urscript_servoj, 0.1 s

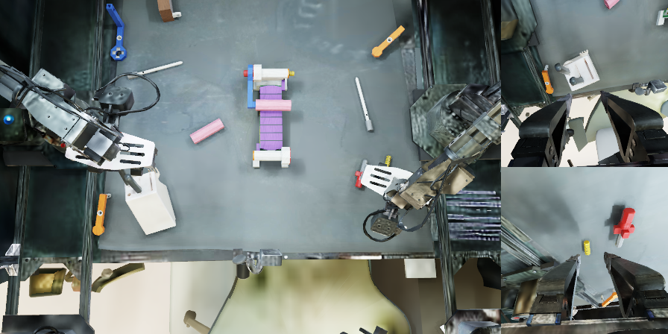R joints 45 -3 40 -9 70 -20, -131 -291 62, 31 -10 -95, 34 94 0, 32. L joints -35 -24 21 0 89 -119, -141 273 238, -3 -4 -100, -11 -99 4, 39. Camera -291 28 1039, 18 1 -98, -1 -100 -1
servoj([0.7805, -0.0490, 0.6898, -0.1561, 1.2140, -0.3520]) # right
rq_move(124) # right
servoj([-0.6052, -0.4124, 0.3636, -0.0041, 1.5559, -2.0689]) # left
rq_move(98) # left

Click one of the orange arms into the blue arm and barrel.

servoj([0.7847, -0.0435, 0.7075, -0.1633, 1.2160, -0.3493]) # right
rq_move(121) # right
servoj([-0.7570, -0.4048, 0.4108, 0.0154, 1.5404, -2.1936]) # left
rq_move(96) # left
